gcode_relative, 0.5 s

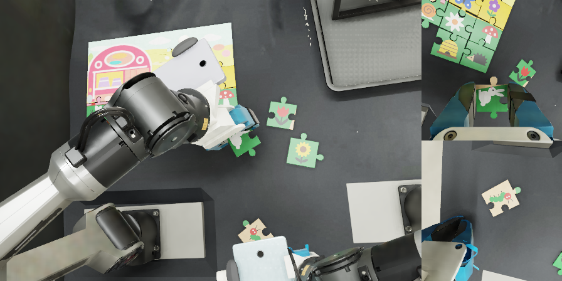R -93 -25 26, -8 20 -98, 99 8 -6, 0. L 159 43 81, 19 -18 -97, 36 -90 23, 45. Camera 1 0 703, 23 14 -96, -9 -98 -16

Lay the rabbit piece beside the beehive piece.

T1 G91 G1 X77.0 Y96.2 Z13.8 A11.8 B7.9 C-19.3 S0.0
T2 G91 G1 X26.8 Y97.0 Z-14.0 A-4.5 B2.7 C39.3 S39.7
